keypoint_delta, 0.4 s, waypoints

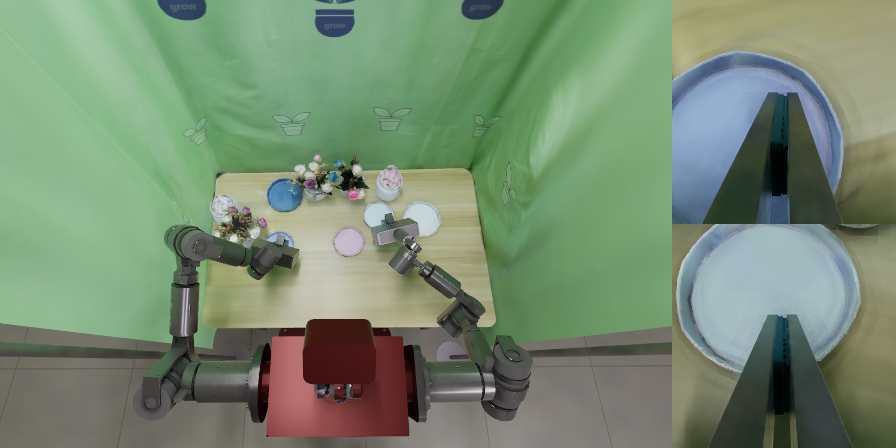R 195 1226 488, -15 81 56, 96 -1 26, 0. L -174 1226 406, 15 82 55, 97 0 -26, 0. Camera 1246, 1 93 37, 100 -1 0

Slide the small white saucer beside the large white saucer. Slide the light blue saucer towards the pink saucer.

R510501484496499502496499502 L514500503500500500500500500
